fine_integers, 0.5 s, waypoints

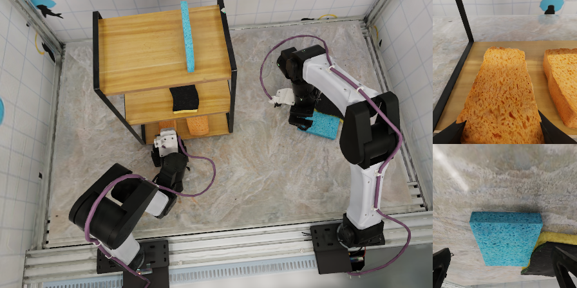R 369 -252 51, -18 -31 -93, 90 -43 -4, 95. L 343 186 51, 94 8 -34, 7 -100 -3, 43. Camera 28 58 873, 32 -2 -95, -9 -100 -1
36920,-25241,5126,24745,15807,-4884,9462,34275,18629,5086,-25199,-573,-17615,4341

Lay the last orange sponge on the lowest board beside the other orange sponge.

37132,-25806,1494,24581,15819,-4572,9462,37563,18175,3457,-24823,-1611,-17831,3221
